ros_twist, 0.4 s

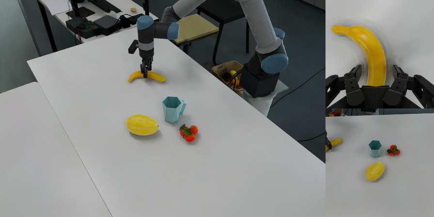R 580 -218 30, 0 0 -100, -66 -75 0, 60. Camera 1035 926 955, -31 -65 -70, -90 43 0

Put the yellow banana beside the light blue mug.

twist: {linear: {x: -0.002, y: 0.001, z: -0.006}, angular: {x: 0.00, y: 0.00, z: 0.00}}
gripper: {position: 0.020}
